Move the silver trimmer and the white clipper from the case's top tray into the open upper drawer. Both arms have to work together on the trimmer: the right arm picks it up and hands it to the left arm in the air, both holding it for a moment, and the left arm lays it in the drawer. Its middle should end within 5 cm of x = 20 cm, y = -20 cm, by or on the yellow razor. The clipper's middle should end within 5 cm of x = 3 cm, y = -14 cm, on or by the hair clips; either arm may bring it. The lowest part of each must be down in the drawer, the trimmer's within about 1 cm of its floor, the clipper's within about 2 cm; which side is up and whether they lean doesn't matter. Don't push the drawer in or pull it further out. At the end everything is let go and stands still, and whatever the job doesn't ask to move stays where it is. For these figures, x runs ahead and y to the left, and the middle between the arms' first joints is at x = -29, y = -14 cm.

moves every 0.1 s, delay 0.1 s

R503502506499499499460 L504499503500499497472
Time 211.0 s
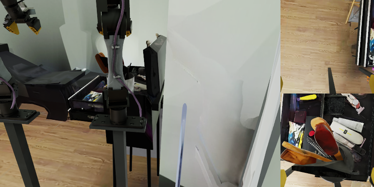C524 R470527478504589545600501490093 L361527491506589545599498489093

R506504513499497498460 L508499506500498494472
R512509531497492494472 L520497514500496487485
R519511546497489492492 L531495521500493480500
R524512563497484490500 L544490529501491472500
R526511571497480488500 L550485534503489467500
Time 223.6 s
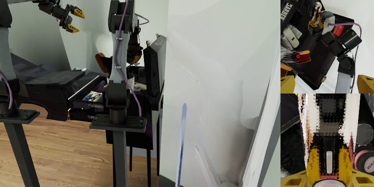C524 R485573529497591542567471568032 L421517513585548523535418545065

R428405538560462521490
R425390528564458520490
R425380509566455517490
R426376493568452515490
R433382478564455511490
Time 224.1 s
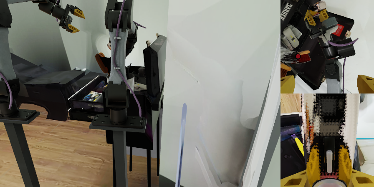C524 R464562536454556569550453572032 L421517513585548523535418545065

R441388469560458507490
R453402468552466505490
R462413470544472503490
R474429475534481502490
R482440480526487501490
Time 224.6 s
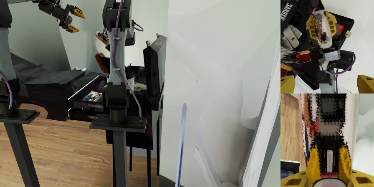C524 R449544531425519563532427561032 L421517513585548523535418545065

R487449483521491500490
R489453485518493500490
R490455486517494500490
R490455486516495500490
R491456486516495500490
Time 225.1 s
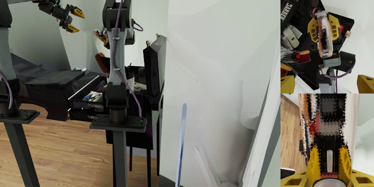C524 R447541530421515560530424557032 L421517513585548523535418545065

R491456487516495500490
R491456487516495500490
R491456487516495500490
R491456487516495500490
R491456487516496500490
R492459488515496500490
R494469491512497500490
R497481495508498500490
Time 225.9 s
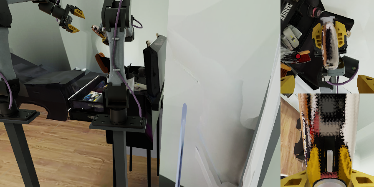C524 R445534527419509558528419552032 L421517513585548523535418545065

R498486497505499500490
R498487497505500500490
R499487498505500500490
R499487498505500500490
R499487498505500500490
R499487498505500500490
R499487498505500500490
R499487498505500500490
R499489498504500500490
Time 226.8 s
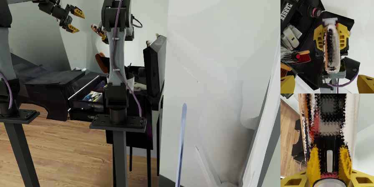C524 R445532527419508558527418550032 L421517513585548523535418545065

R499492498
R499495499
R499496499
R499497499
R499497499 L506501501499500499500
R500497499 L512502502499499498500
R500497499 L525506505498498496500
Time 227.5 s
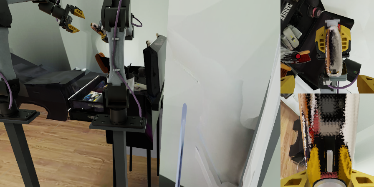C524 R445531527419507558527416548032 L422517513585548523535417545065

R500497499 L534509508498497495500
R500497499 L528512509497496497500
R500497499 L523512513498495498500
R500497499 L519512516498493499500
L516515516498493499500
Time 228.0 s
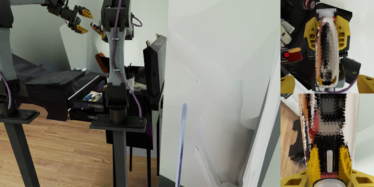C524 R445530526419506558527416547032 L433518512588543520531416545065

L516517514498494500500
L513516513498495501500
L511514513499495501500
L509513512499495501500
L508511511500495501500
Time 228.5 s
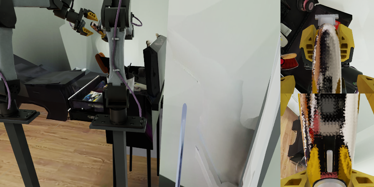C524 R445529526419506558527416547032 L439521515588543521530417546065

L508511510500495501500
L508513510499496501500
L507513510499496502500
L504513509499496502500
L502510508499495502500
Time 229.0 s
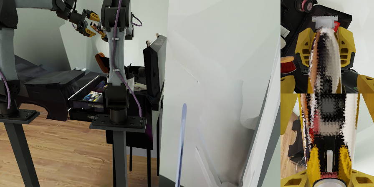C524 R445529526419506558527416547032 L442523516588543521530416546065

L501506507500495501460
L501506506500496501460
L501506506500496501460
L500506506500496501468
L500506506500496501468
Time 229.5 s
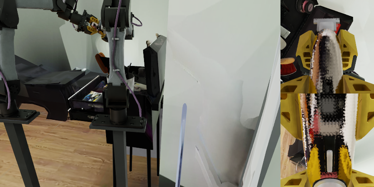C524 R445529526419506558527416547032 L442523516588543521530417547032

L500506506500496501468
L500506506500496501490
L501506506500496501490
L500506505500496501490
L500505505500497501490
L500504504500497501490
L500504504500497501490
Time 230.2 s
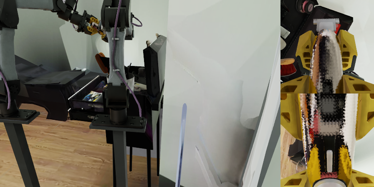C524 R445530526419506558527416547032 L442523516588543521529417547032

L500504504500497501490
L500504504500497501490
L500504504500497501490
L500504504500497501490
R499499500500499500523 L500504504500497501490
R499499500500499500523 L500504503
R498499499500499500521 L499504503
L500495500
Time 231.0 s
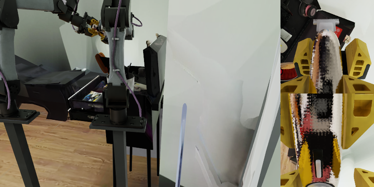C524 R445529526419506558527416547053 L442526518586545525529418549032

L500492499502502498490
L501492498502503498490
R501501501 L501491497502503498490
R503501499 L499491499502503498490
R506501497 L497491500502503498490
R514503496498502500500 L493494504504505498490
R521506495495503500500 L490496507505506499490
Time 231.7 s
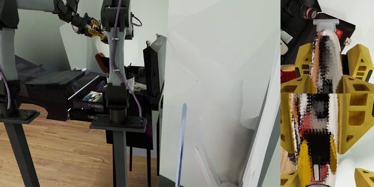C524 R445529526418506558527416547054 L442527518585546526529418550032

R532518505486511499500 L488503513512512502490
R542529517478519497500 L485510519518516504490
R552545531467530494500 L485520523527524509490
R557558540458537491500 L489523520535533511490
R560576533449540486500 L496519516542541511490
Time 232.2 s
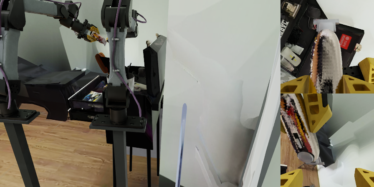C524 R455531530428517568534424555055 L438537527583551523542416534032

R566598523441542483500 L499516512545545511490
R570611498435541478500 L497515509545545509490
R573610475433539474500 L495517506544545507490
R572598450433534471500 L492520502541545504490
R571586432434530470500 L490522500540545502490
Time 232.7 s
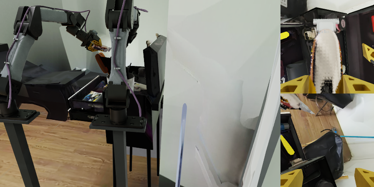C524 R474549539471567569551450570055 L437554538579561512561427469032

R563579416437522474500 L489525497540547498490
R557573406439515479500 L488527494540549496490
R545567401445508487500 L488527493539551494490
R536559404452502493500 L489527493539551493490
R523551413461499498500 L494526491533545494490
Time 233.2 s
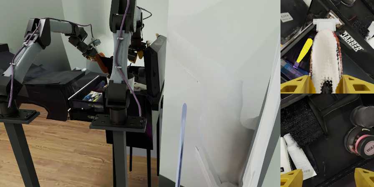C524 R494568517504597523559479578055 L432574543575566500534461414032

R514545419466496500500 L498527487527538495490
R507529435476496500500 L507527486520527498490
R504516447484496499500 L515530488516518500490
R503507459489496499500 L520535490512510502490
R504506468491496499500 L526526495512505502490
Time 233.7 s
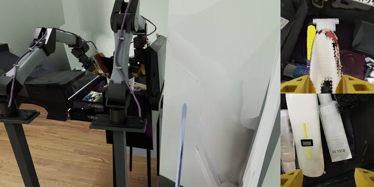C524 R497581497503600498560500580055 L431595541569572491502486401032

R506507477491497499500 L525506503512503498490
R506509479491497499500 L519493509510501495490
R505509480491498499500 L508490507505500496490
R505509480490498499500 L502486506502499495490
R505508480490498499500 L502484503500500494490
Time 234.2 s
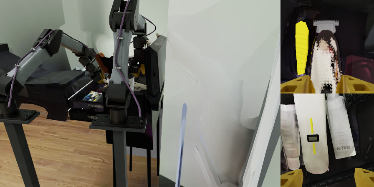C524 R497581495504600498559499581055 L439607540564577497498498400032

R505507480490498499500 L502484499498500494490
R505507480490498499500 L501484497497501494490
R505507480490498499500 L501484496497501494490
R505507480490498499500 L501484496497501494490
R505507480490498499500 L501484496497501494490
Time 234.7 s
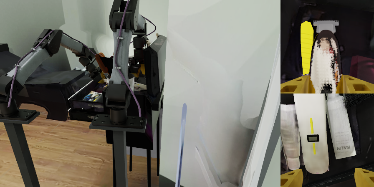C524 R497581495504600498559499581055 L439607541564577499498500400032

R504507480491498499500 L501483496497501494490
R502507481491498500500 L501482496497501494490
R499506485493498501500 L501482496497501494490
R499503490495499501500 L501482496497501494490
R499503491495499501500 L502482496497501494490
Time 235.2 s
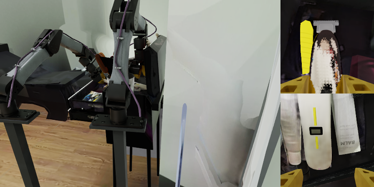C524 R499582493505600495558501582055 L439607541564577499499500400032

R499503491495500501500 L502482496497502493490
R499503491495500501500 L502482496497502493490
R499503491495500501500 L502482496497502493490
R499503491495500501500 L502482496497502493490
R499503492495500501500 L502482496497502493490
R499503493496500501500 L502482496497502494490
R499503495 L502482496497502494490
R499503497 L502483497498501495490
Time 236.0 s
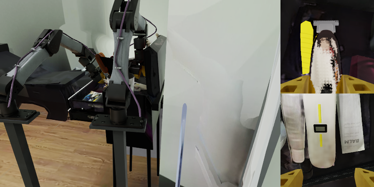C524 R499582491505600492558503582055 L439607541565576499499499400032

R499503497 L503484497498501495490
R499503497 L503484497498502495490
R499503497 L503484496498502495490
R499503497 L503484496498502495490
R499503497 L503484497499501496490
R499503497 L503484497499501496490
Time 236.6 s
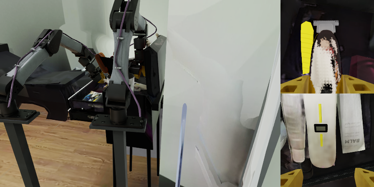C524 R499582491505600492558504581055 L439607541566576498499499400032

R500503498 L503485497498501496490
R500503499 L502485496498502496490
R500503499 L502485496498502496490
R500503499 L503485497498501496490
R500507497 L504486497499501496490
R501511494 L506488497499501496490
R503518491500502500500 L509493496498502496490
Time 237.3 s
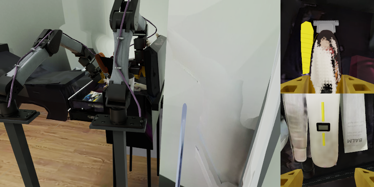C524 R498583489504599490558506581055 L439607541566576498499499400032

R505521493502503499500 L512499496498502496490
R505520501505502499500 L515503496498501496490
R505516508507501498500 L518508496498501496490
R504512513507501498500 L519512497498501496490
R505511514507501498500 L519517496498502496490
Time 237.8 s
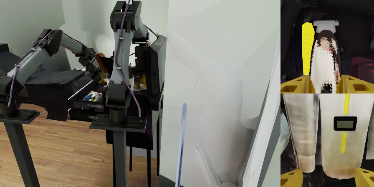C524 R499591483503599484559511580055 L440607541566575499500499400032

R506511516507501498500 L517518496498502497490
R507513518507500498500 L515516498499501496490
R507513518506500499500 L512514498
R508514519506500499500 L511514497
R508514518506500498500 L509514495497501499490
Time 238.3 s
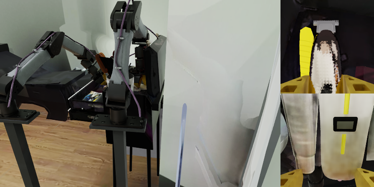C524 R499592483503599484559511580055 L443610541568574499499500400032

R507514518506501498500 L508514494497501499490
R507514518506501498500 L507514494497502499490
R507514518506501498500 L507514494497502499490
R507514518506501498500 L507513494497502499490
R507514518506501498500 L507513494497501500490
R507514518506501498500 L506513494497501500490
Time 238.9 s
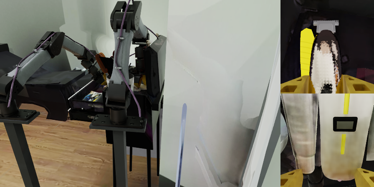C524 R499592483503599484559511580055 L443610542568573500499500400032

R507514518506501498500 L506513494497501500490
R507514518506501498500 L506513494497501500490
R507514518506501498500 L506513494497501500490
R507514518506501498500 L506513494497501500490
R507514518506501498500 L506513494497501500490
R507514518506501498500 L504512494
R507514518506500498500 L501511494497501502490
R507514518506501498500 L498511495497500503490
R507514518506501498500 L497511495497500503490
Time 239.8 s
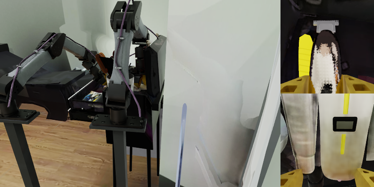C524 R499592483503599484559511580055 L446611541570571499498500400032

R507514518506501498500 L496510495497500503490
R507514518506500498500 L496510495498500503490
R507514518506501498500 L496510495497500503490
R507514518506501498500 L496511495497500503490
R507514518506501498500 L496510495497500503490
R507514518506500498500 L495510495498500503490
R507514518506501498500 L495510495498500504490
R507514518506501498500 L495510494497500504490
R507514518506501498500 L495510495497500504490
R506505515506500498500 L495510495498500504490
R504497513506501498500 L495510495498500504490
R505496516506501498500 L495510494497500504490
R507494520506501498500 L495510494497500504490
R507498520506501498500 L495510494498500504490
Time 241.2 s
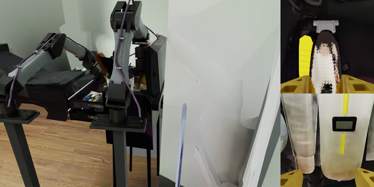C524 R499591483503599485559510580055 L446611542571571498498500400032

R507502519506500498500 L495510494497500504490
R505508514504500499500 L495510494497500504490
R505510514504500499500 L495510494498500504490
R504510513504500499500 L495510494497500504490
R504511512504500499500 L495510494497500504490
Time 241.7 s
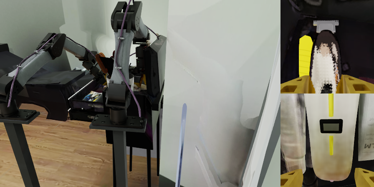C524 R500592486503599487560509580055 L446611542571571498498500400032

R503512511504500499500 L495510494497500504490
R503512509503500499500 L495510494498500504490
R502510508 L495510494498500504490
R502508508503500499500 L495510495498500504490
R502507508503500499500 L495510494497500504490
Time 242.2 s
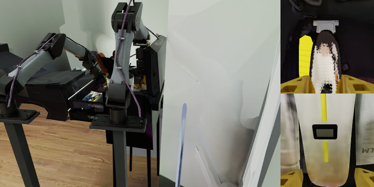C524 R501594487504599488560507580055 L446611542571571498498500400032

R502506508 L495510494497500504490
R502506508 L495510495498500504490
R502506507 L495510495498500503490
R502506507 L496510496498500503490
R502506507 L495510495498500503490
R502506507 L495510494497500504490
R502506507 L495510494497500504490
R501505506 L495510495497499504490
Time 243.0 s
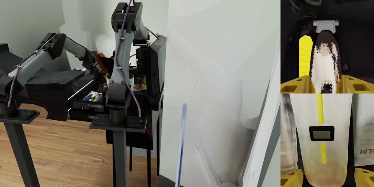C524 R501594487504599489560506580055 L446611542571571498498500400032

R501503504 L495510495498499503490
R500502503 L495510495498500503490
L495510494497500504490
L495510494498500504490
L495510495498500504490
L495510495498500503490
L495510494497500504490
L495510494497500504490
L495510494498500504490
L495510495498500503490
L495510495498500503490
L495510494497500504490
L495510494497500504490
L495510495498499504490
L495503495498499503490
L495498495498500503490
R501500501500500500460 L495498494497500504514
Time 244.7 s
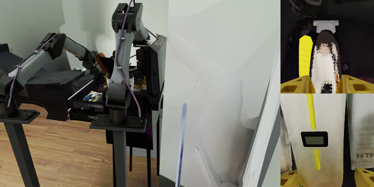C524 R501595488505599490560505580055 L446611542571571498498500400032

R501500501500500500460 L495498495498500504509
R500499501500500500462 L496498496498500503508
R500499501501500500462 L496497497499500503500
R500499501501500500462 L495497498
L495497499
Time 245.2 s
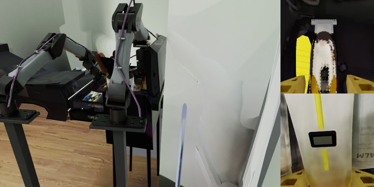C524 R501595488505599490560506580039 L446611541570571497497499400042

R500497501 L494494499
R500494501 L493491499
R500488502 L491481500
R500482502 L489471501
R500473503 L483459501501498502500
R500464504 L479450499501498501500
R500456506 L467442496502496499500
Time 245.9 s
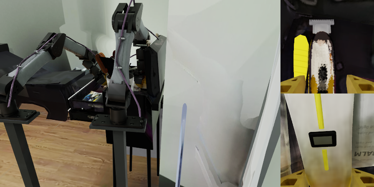C524 R501594489505599491560505580039 L446609540569572495498496400042

R499451505501500500490 L456436495503493498500
R495450510503502500490 L443436491504490495500
R491452514504504500490 L438437490505488493500
R482455528506509501490 L438440489506487491500
R474460540509513503490 L443441491508487490500
